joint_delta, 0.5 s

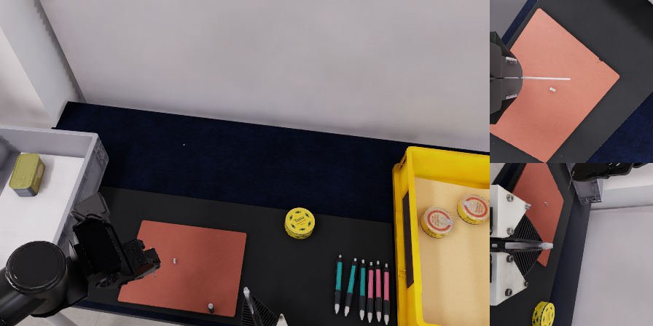R joints -2 -21 62 -62 -21 -34 -21, 421 14 88, 85 47 -24, 49 -87 0, 10. L joints -22 44 -43 -94 122 16 63, 450 226 119, 28 -9 -96, 59 -77 24, 1. Camera 167 -16 1001, 54 9 -83, 16 -99 0

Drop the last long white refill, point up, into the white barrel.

R500500500500500500500490 L471307685608791211715499
